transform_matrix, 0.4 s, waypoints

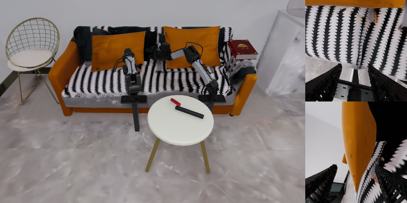R 466 205 538, 31 94 -11, 35 -22 -91, 89. L 163 344 528, 48 10 -87, 21 -98 0, 62. Camera -1172 142 1459, 73 1 -68, 0 -100 -1
right matrix: 0.884 0.348 0.312 0.466 -0.248 -0.217 0.944 0.205 0.396 -0.912 -0.106 0.538; gripper: 0.089
left matrix: 0.855 0.208 0.476 0.163 0.183 -0.978 0.097 0.344 0.485 0.004 -0.874 0.528; gripper: 0.062

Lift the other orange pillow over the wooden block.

right matrix: 0.890 0.328 0.316 0.490 -0.255 -0.215 0.943 0.264 0.377 -0.920 -0.108 0.531; gripper: 0.090
left matrix: 0.855 0.206 0.475 0.163 0.182 -0.979 0.097 0.344 0.485 0.003 -0.874 0.528
